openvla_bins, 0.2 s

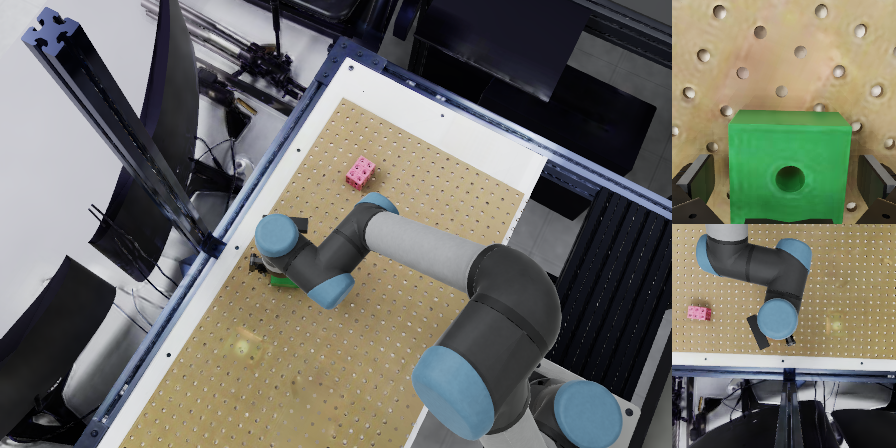R -107 106 1402, -1 31 95, 100 8 -2, 85. Camera 1387, 1 -30 -95

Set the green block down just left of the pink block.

128 128 129 128 128 129 135
